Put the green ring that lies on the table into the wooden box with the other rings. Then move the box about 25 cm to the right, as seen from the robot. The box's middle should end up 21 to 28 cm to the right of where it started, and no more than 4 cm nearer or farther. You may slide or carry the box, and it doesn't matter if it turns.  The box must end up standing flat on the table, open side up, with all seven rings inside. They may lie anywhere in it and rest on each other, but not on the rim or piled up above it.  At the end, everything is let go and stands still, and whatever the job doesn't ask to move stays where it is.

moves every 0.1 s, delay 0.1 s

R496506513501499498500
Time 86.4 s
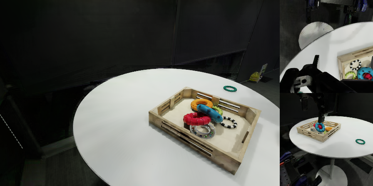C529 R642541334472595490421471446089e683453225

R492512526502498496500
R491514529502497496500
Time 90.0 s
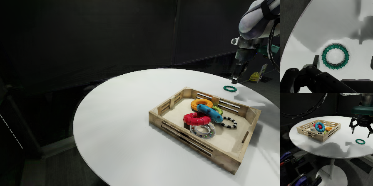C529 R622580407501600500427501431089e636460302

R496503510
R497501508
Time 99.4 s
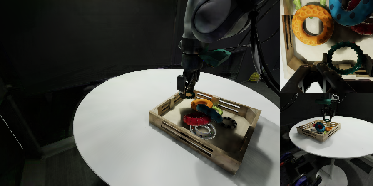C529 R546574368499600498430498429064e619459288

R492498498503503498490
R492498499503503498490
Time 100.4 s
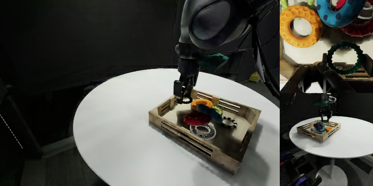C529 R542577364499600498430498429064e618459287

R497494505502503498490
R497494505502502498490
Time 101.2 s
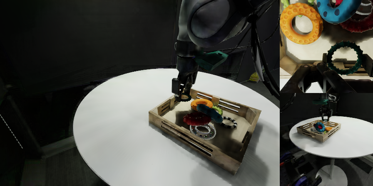C529 R541575365500600501428501431064e617459286

hold
hold
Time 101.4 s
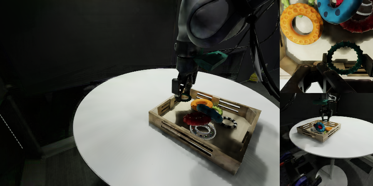C529 R542575365501600500428501431064e617459286

hold
hold
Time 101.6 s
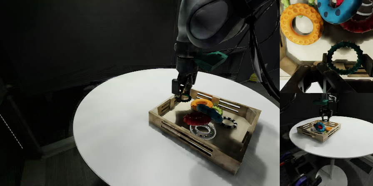C529 R542575365501600500428501431064e617460287

hold
R498511500
R497523501500499501490
R497537501
R495547502
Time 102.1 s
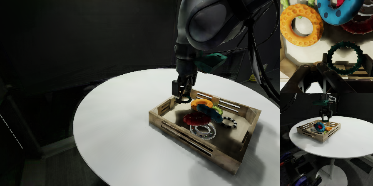C529 R542578365502600500428501431064e616461287

R495538501
R495532500500498503490
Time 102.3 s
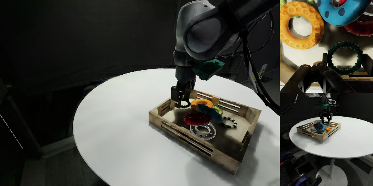C529 R542584366503600500428502430064e613463288

R495525500500499503490
R495514500499499504490
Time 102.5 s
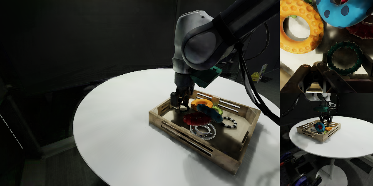C529 R542589366504600501429503430064e611465290

R495508500499499504490
R495503500499499504515
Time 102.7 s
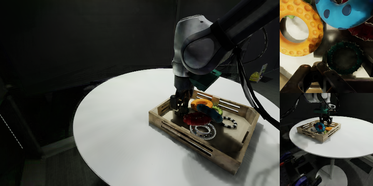C529 R542592366504600501429504430064e611466290

R494501500499499505515
R494501500499499505515
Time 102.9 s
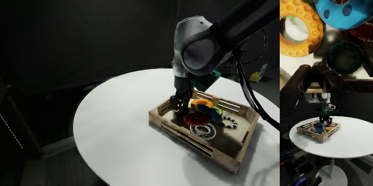C529 R542592366504600501429504430066e610466290

R495501500499499505509
R497501500500499503500
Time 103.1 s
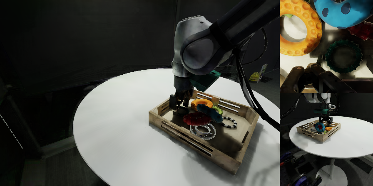C529 R541592366503600500429502430078e611466290

hold
hold
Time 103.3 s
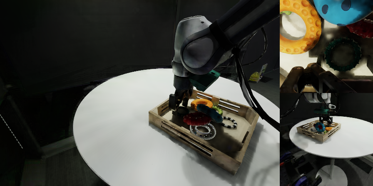C529 R540592366501600500429501430079e611466291

R501502498
R502501498
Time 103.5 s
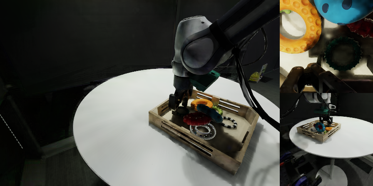C529 R540592366501600500429501429079e611466291

R502500499
hold
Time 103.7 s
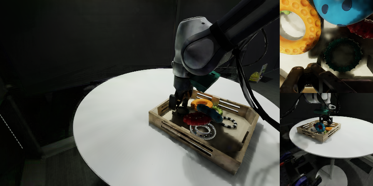C529 R540592366501600500429501429079e611466291

R501487499
R501476500
R501454500
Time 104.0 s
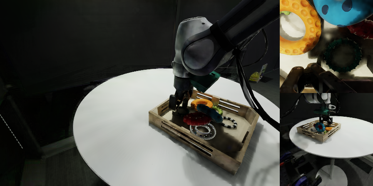C529 R540592366500600501429501429079e611466291

R503435499
R522430501499500499492
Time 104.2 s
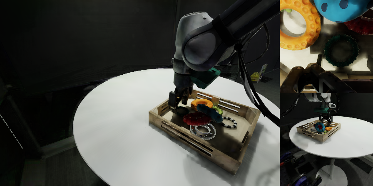C529 R539587366499600501429500429079e613464290

R541433505499500498492
R555455507500500497481
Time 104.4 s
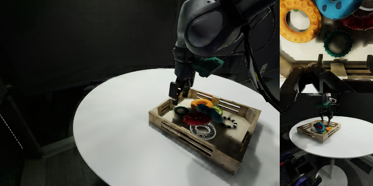C529 R540577367498600501429499429074e617460288

R562476506500500497487
R562492503499500497489
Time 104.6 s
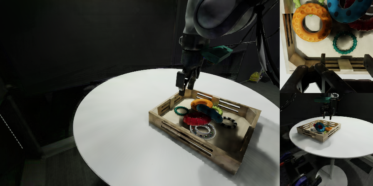C529 R547570369498600501429499430064e622457286

R547499499499499497500
R544500500500499497488
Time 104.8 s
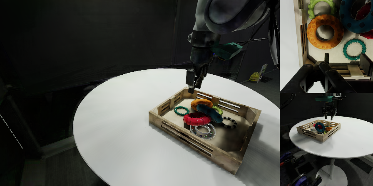C529 R556569370498600500429498430057e626454285

R543500502501499498488
R544499504502499498489
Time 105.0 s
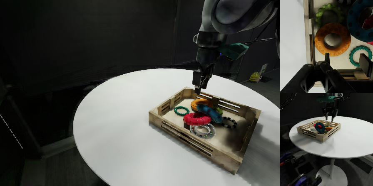C529 R562570370499600499429498430051e628453285

R541498504
R536499503502500499495
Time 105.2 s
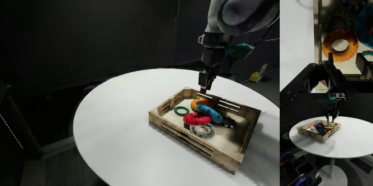C529 R567571371499600499429499430045e630452284

R529501502501500499495
R524502501501499499495
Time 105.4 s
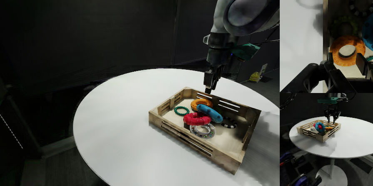C529 R572571372499600499429499430043e632451284

R520503501
R516502501
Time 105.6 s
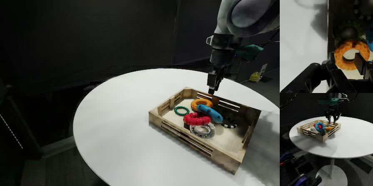C529 R575572372499600499429499430040e633451284

R514501501
R513499501
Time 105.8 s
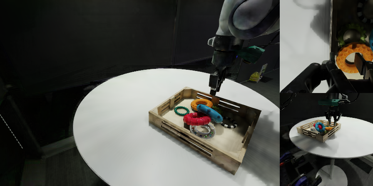C529 R577574372500600499429499430040e633451284

R514499502
R514499502
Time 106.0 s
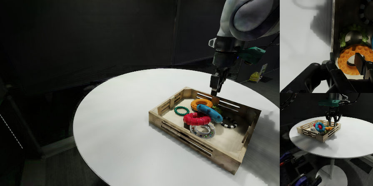C529 R578574372500600499429499429040e634451284

R512498502
R509496501
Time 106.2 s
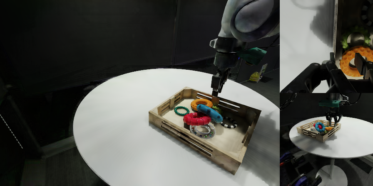C529 R579575373500600499429499429040e634451284

R506495501
R505494500
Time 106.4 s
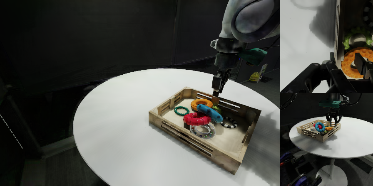C529 R580575373500600499429499429040e634451284

R505494500
R505494500
R505495500
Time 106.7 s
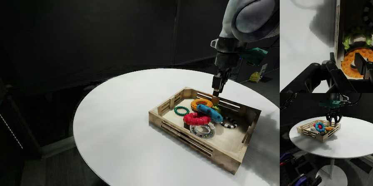C529 R580575373500600499429499429040e634451284

R504497500
R502498499
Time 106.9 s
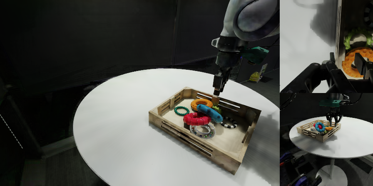C529 R581574373500600500429500429040e635450284

hold
hold
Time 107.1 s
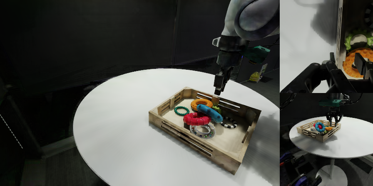C529 R582574373500600500429500429040e635450283

hold
hold
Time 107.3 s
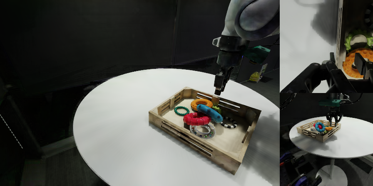C529 R582574373500600500430500429040e635450283

hold
hold
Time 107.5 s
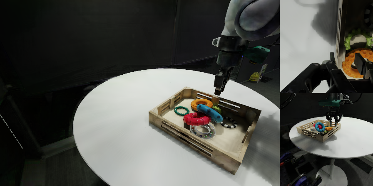C529 R581574373500600500430500429040e635450283

hold
hold
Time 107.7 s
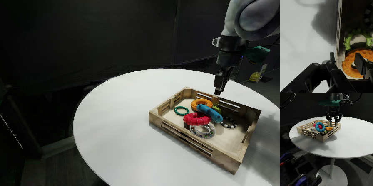C529 R581574373500600500430500429040e635450283

R500508502
R500515502
R499522503
R498527504
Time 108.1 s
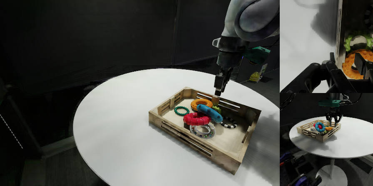C529 R582575372500600500430500429040e635450284

R497526504
R497523504
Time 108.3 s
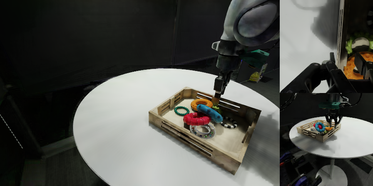C529 R582578372501600500430501429040e634451284

R496516504
R495510503
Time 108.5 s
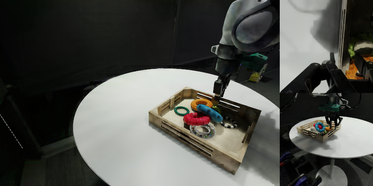C529 R583581373502600500430502429040e632452286

R495506503500501502460
R495504503500501502460
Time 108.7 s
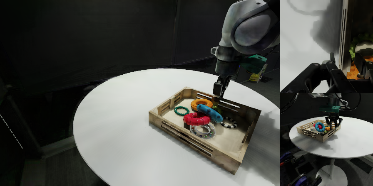C529 R583582373502600500430502429039e632452286

R495504503500501502463
R495504502500501502473
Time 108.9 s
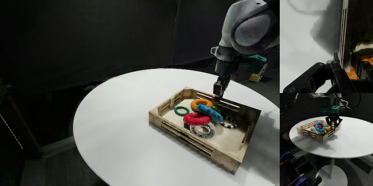C529 R583582373502600500429502429023e632452286

R496504502500501502482
R497504501500500501491
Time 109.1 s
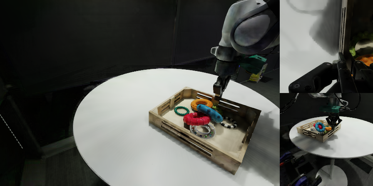C529 R582582373501600501429501430010e632452286

R497504502500500501491
R497504502500500501491
R497504502
R497504501
R497504501
R497504501
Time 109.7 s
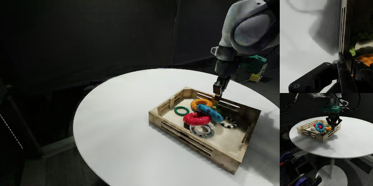C529 R582582373501600500429501430010e632452286

R497499501
R497495501
R503492505
R510490509
R522490517
R534490524
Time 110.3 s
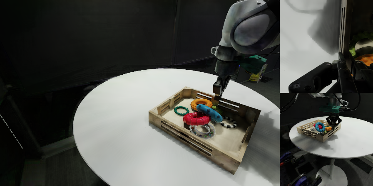C529 R583582374501600500428501430010e632452286

R532490523
R537490525
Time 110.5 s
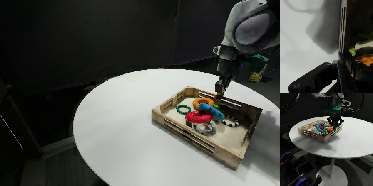C529 R587582376500600500428500430010e633452287

R538490526
R539490527
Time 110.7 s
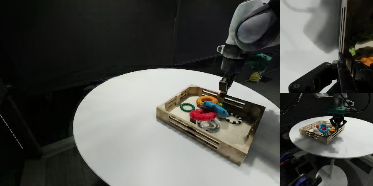C529 R592582379500600500428500431010e634452288

R542490529
R543490531
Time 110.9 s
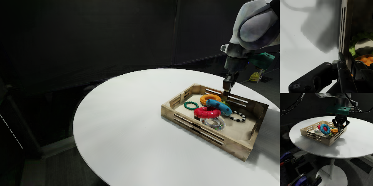C529 R597582382500600500428500431010e635452289

R542490531
R542490530
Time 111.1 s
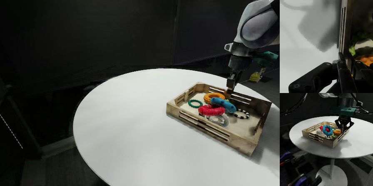C529 R603582386500600501428501431010e637453291

R542490530
R541490529
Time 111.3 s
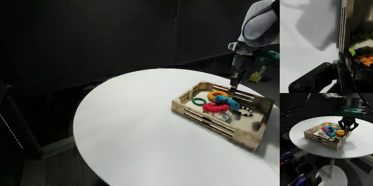C529 R609582390500600501428501431010e638453292

R542490529
R544490529
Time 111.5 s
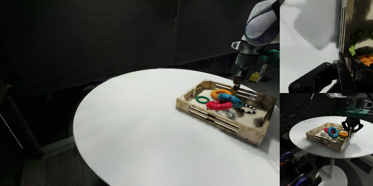C529 R615582394500600502428501431010e638454294

R539490525
R537490524498498499490
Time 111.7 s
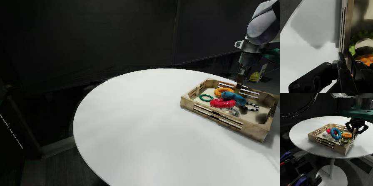C529 R621582398500600502428501431010e639455296

R535490523498498499490
R529491520498498499490
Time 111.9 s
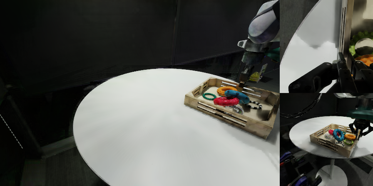C529 R626582401500600502428501431010e640456298

R525492516498498499490
R516494511498498499491
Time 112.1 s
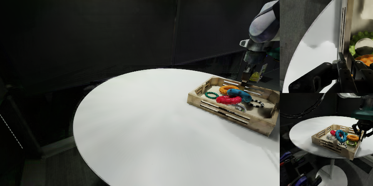C529 R630582404500600502428501431010e641457300

R510497507498498499491
R507500504498498499490
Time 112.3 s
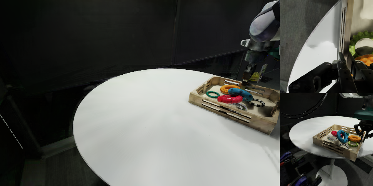C529 R632582405500600502428501431010e641457300

R507502503
R507502503498499499530
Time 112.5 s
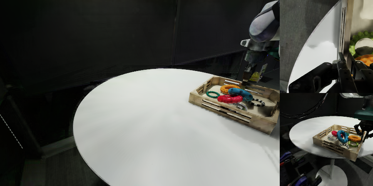C529 R632582405500600502428501431010e641458301

R507502503498499499530
R507502503498499499530
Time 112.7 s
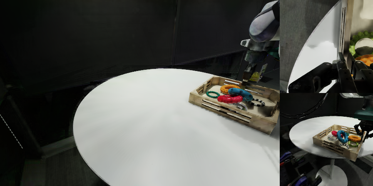C529 R632583405500600502428501431015e641458301

R506499504498498499520
R505496504499498499511
